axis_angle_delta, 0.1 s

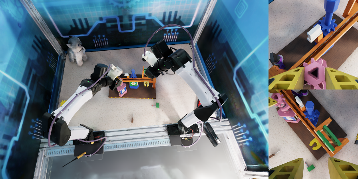R 272 -107 311, 37 35 -86, 71 -71 2, 28. L 305 83 202, 48 -56 -67, -78 -63 -3, 23. Camera -185 9 982, 46 -2 -89, -9 -100 -2

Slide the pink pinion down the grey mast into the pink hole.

right position: 0.0 0.0 0.0; gripper: 2.9
left position: 0.1 0.0 -0.3; rotation: 0.40 0.67 0.62 0.4; gripper: 0.0
